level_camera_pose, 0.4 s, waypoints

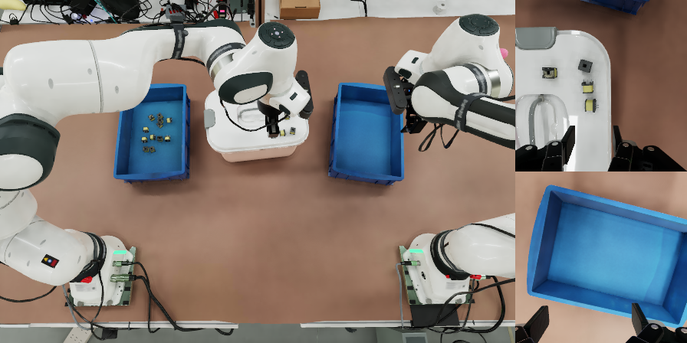R 414 800 462, 0 100 1, -12 -1 99, 90. L 32 797 434, 0 100 0, 9 0 -100, 46. Camera 1040, -1 94 35, 100 1 0
R603700366500600501488499599090 L508699359500600500509500400046

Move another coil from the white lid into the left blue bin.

L509701361500600499510499401046
